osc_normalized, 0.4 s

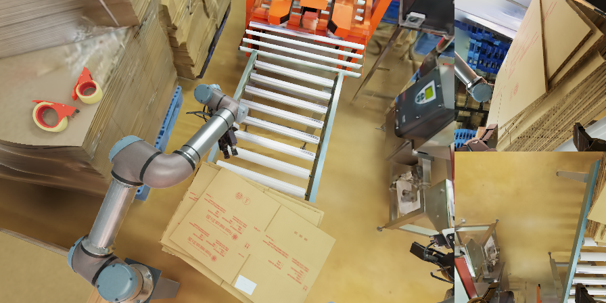R 374 -468 1268, 47 0 -88, 1 100 0, 88. L 590 193 1000, -75 -55 -37, 14 41 -90, 88. Camera 83 41 2126, 42 14 -90, 32 -95 0

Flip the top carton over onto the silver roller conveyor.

[0.000, 0.000, 0.000, 0.000, 0.000, 0.000, -1.00, -0.085, -0.185, -0.017, -0.190, -0.035, -0.074, -1.00]
